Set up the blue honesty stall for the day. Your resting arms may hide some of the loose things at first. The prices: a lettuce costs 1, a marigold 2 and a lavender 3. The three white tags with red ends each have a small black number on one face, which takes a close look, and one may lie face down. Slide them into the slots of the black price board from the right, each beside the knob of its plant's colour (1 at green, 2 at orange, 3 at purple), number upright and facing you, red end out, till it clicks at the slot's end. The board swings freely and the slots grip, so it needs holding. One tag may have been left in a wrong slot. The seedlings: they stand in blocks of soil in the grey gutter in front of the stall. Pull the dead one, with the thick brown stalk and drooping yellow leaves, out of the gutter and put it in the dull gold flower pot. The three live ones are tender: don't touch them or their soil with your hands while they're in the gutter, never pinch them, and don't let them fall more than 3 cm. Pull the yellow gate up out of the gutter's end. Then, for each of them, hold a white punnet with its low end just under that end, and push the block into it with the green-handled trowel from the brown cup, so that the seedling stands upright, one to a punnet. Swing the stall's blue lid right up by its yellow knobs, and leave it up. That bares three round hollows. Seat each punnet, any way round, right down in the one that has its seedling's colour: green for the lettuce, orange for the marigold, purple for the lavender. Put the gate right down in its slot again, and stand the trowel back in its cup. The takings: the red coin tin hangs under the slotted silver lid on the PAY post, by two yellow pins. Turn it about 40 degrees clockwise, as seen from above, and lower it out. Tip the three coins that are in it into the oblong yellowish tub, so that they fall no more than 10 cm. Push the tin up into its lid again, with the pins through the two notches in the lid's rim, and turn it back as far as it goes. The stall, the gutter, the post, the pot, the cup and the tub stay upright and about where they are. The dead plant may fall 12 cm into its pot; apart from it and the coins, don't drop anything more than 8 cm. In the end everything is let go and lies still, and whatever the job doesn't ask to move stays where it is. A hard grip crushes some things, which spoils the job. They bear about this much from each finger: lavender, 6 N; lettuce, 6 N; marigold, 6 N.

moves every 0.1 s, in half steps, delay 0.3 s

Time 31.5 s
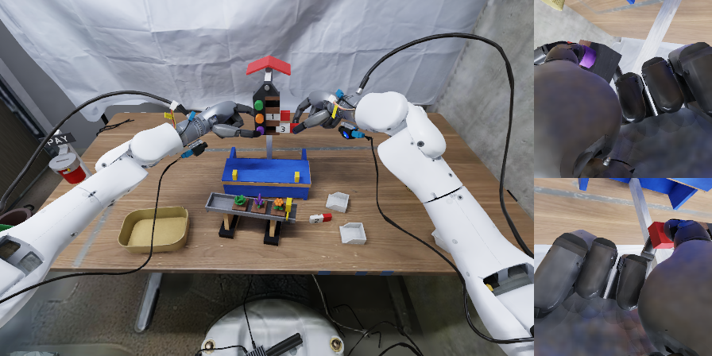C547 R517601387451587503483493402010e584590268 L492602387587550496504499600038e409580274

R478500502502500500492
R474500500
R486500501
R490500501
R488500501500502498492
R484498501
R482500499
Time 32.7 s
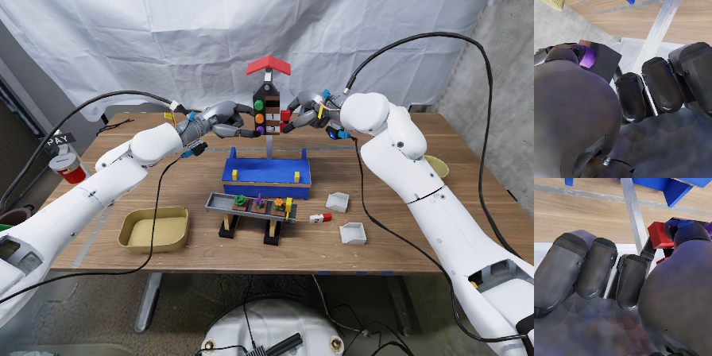C547 R510601388452588505481495402010e581591270 L492602387587550496504499600038e409580274

R494498498
R494500498
R494500498
R494498498
R494498498
R494498498
R494498498
R494498498
R494498498
R496500498500500500521
R498500498500500500521
R500500498500500500516
R506500502
R518484501
R530468500500498500500
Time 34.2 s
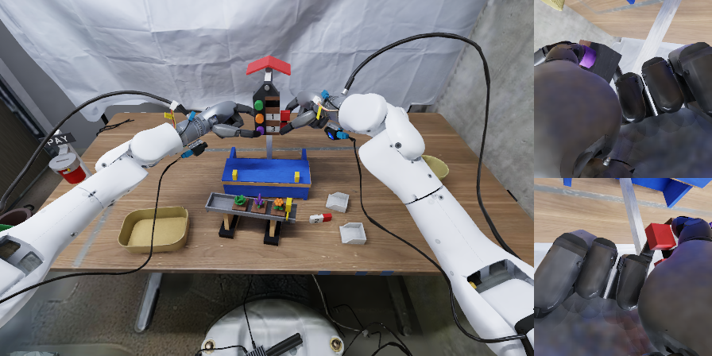C547 R510601388452588505481495402026e581591270 L492602387587550496504499600038e409580274

R528448500
R518438503504498498500
R506456502
R506480504
R506498502
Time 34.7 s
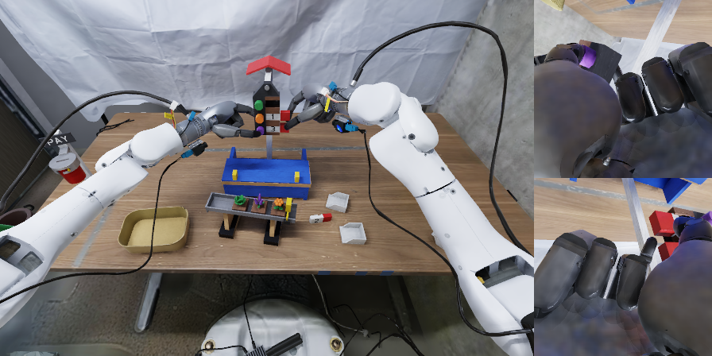C547 R513593387452588503483495402026e583589271 L492602387587550496504499600038e409580274

R506500500
R506500500
R504500500
hold
hold
hold
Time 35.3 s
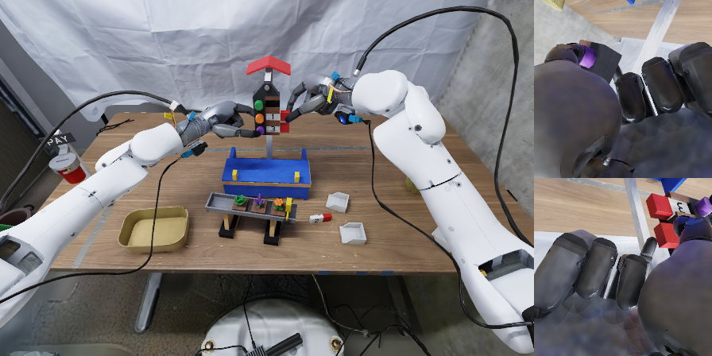C547 R513591387452588504483496401026e583588273 L492602387587550496504499600038e409580274

R488502503
R474502504
R474500502500498502472
R486498501500498502472
R498498502500498500493
R498498500500498500493
R498498500500500500493
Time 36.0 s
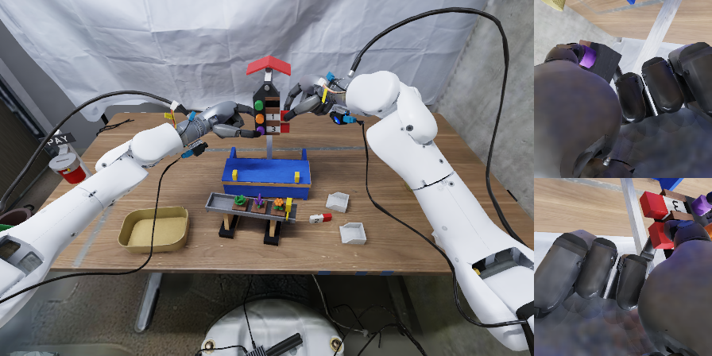C547 R511591388452588504483496402009e582589274 L492602387587550496505499600038e409580274

R514498499
R528498498
R540498499
R546500500
R546500500
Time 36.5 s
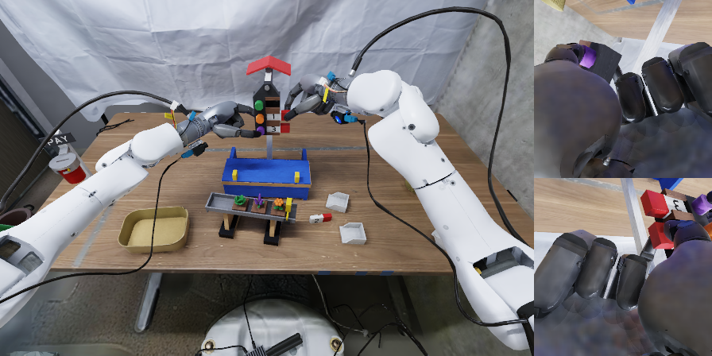C547 R512591387452588504484495401010e583588273 L493602387587550496505499600038e409580274

R546500500
R532496500
R520494498
R506466498
R500440498
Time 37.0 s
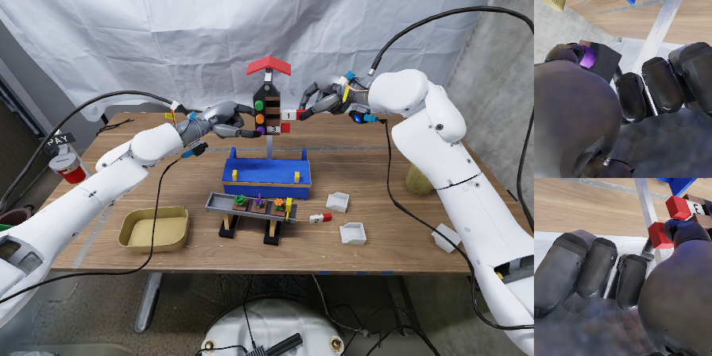C547 R522590387452588504483495402009e587587271 L493602387587550496505499600038e409580274

R494442502
R490464505
R492488503
R494494500
hold
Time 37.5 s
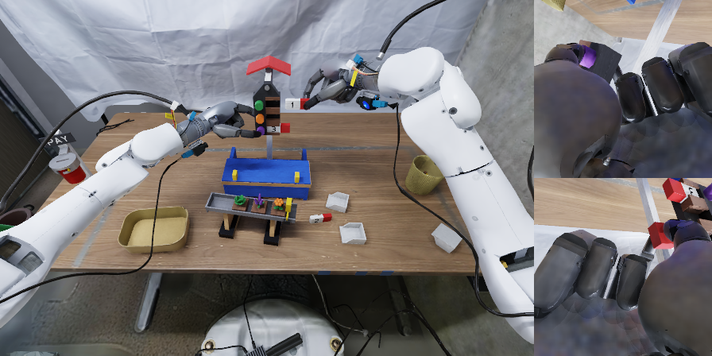C547 R522582387452588504483495402009e588586274 L493602387587550496505499600038e409580274

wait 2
R492500499
R486500497498502500493
R488500497
R488498499
R488500501
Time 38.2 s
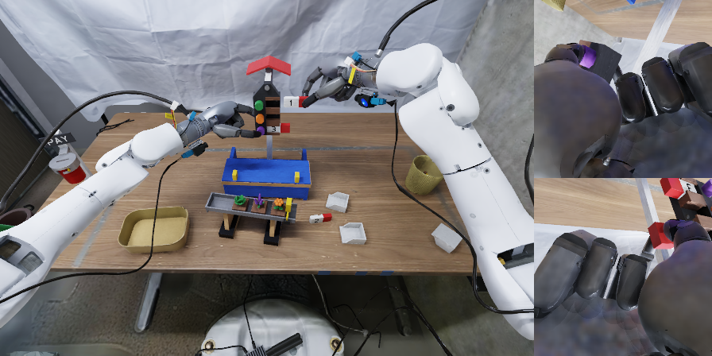C547 R521582387452588504483495402009e588585275 L493602387587550496505499600038e409580274

R490500499
R488500501
R486500501
R488500501
R494500500
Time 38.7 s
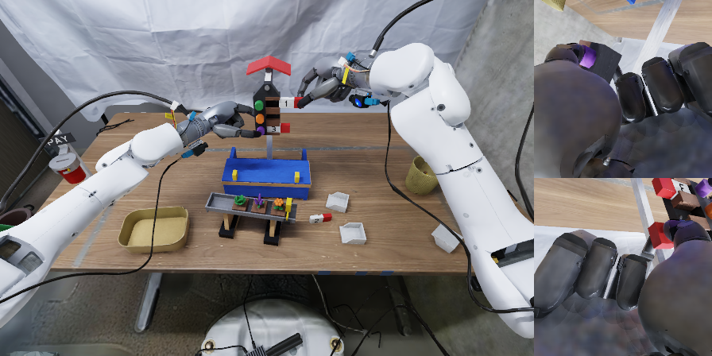C547 R518581387452588504482494402009e586585276 L493602387587550496505499600038e409580274

hold
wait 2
R490500501
R480502502
R476502502
R478502500
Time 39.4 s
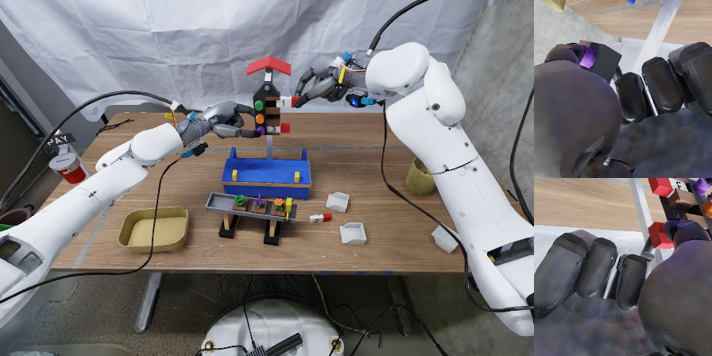C547 R516581387452588504482495402009e585585276 L493602387587550496505499600038e409580274

R482500499
R482500501
R482502501
R482502499
R488502499498502500493
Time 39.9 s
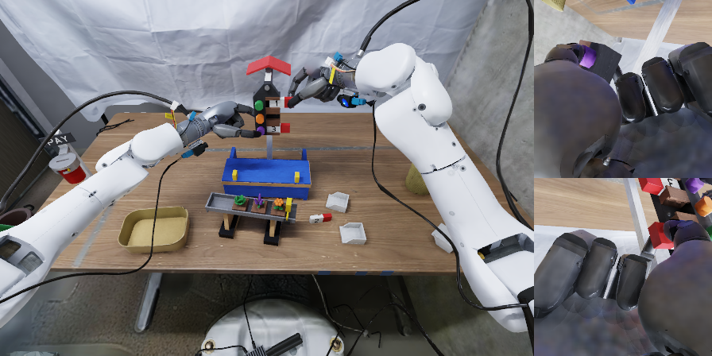C547 R512581387452588504482495402009e583586278 L493602387587550496505499600038e409580274

R492500499
R494500498
R494500498
R494500498
R494500498
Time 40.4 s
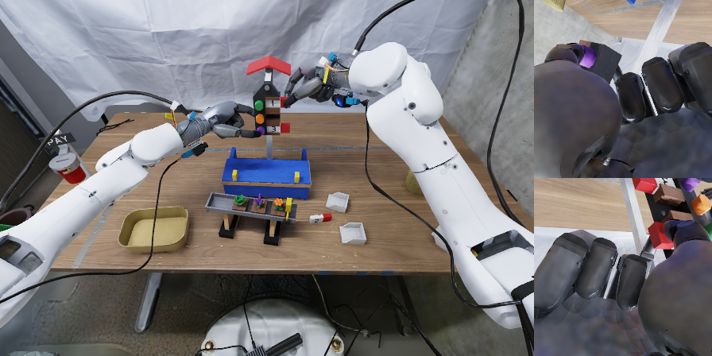C547 R510582388452588504481494402009e581585279 L493602387587550496505499600038e409580274

R494500498
R494500498
R494500498
R494500498
R494500498
R494500498
R494500498
R494500498
R496500498500498500517
R498500498500498500517
R500500498500500500513
R506500502
R536500499
R564500497
R558502502
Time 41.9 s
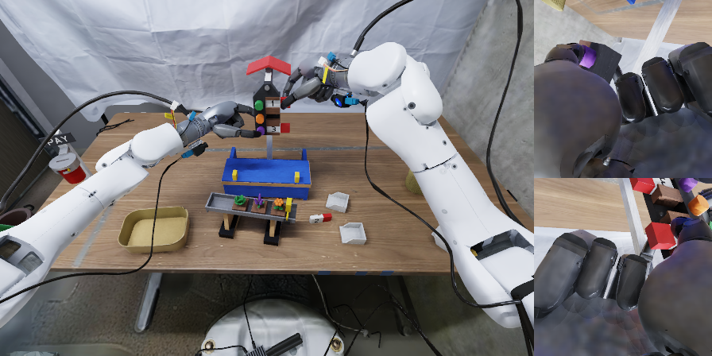C547 R510582387452588503481494402021e582585278 L493602387587550496505499600038e409580274

R547520484500502498512
R543534463500498498512
R540532471498500498506
R532542471498498498500
R525552466500494496500
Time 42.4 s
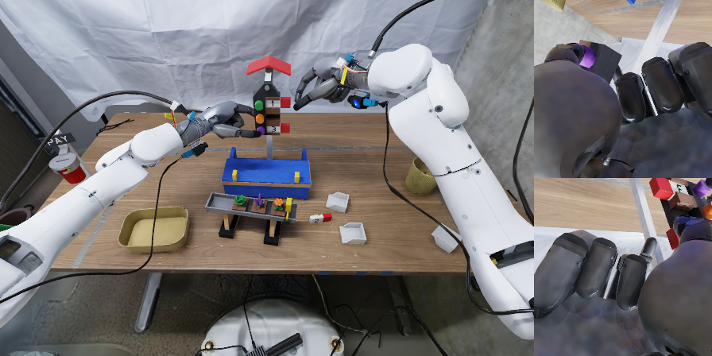C547 R520583384452588503483494402032e587586273 L493602387587550496505499600038e409580274

R531568459500494494500
R524550472
R522550470498496496500
R523554464500494496500
R529566458500494496500
